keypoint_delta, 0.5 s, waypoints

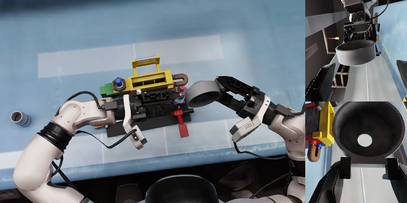R 143 619 213, -86 1 50, 8 -98 17, 51. L 47 630 180, 99 -4 15, 5 100 -3, 81. Camera 952, 0 96 28, 100 0 0

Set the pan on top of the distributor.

R494503511494465488483545469 L500499500501504502499495502
